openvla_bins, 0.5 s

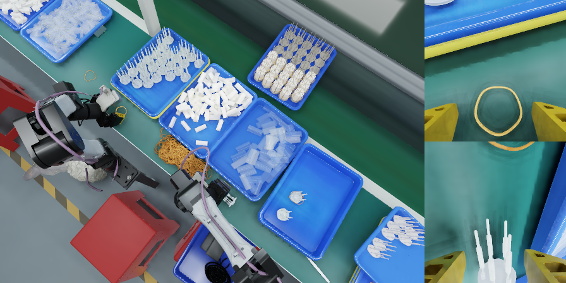R 28 184 897, 42 8 90, 57 -80 -20, 47. L -364 -122 991, 52 -15 84, 57 79 -21, 61. Camera 947, 0 -26 -96

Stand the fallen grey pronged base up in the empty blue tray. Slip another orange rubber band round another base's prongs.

129 128 133 127 128 128 124 128 130 133 128 128 128 168
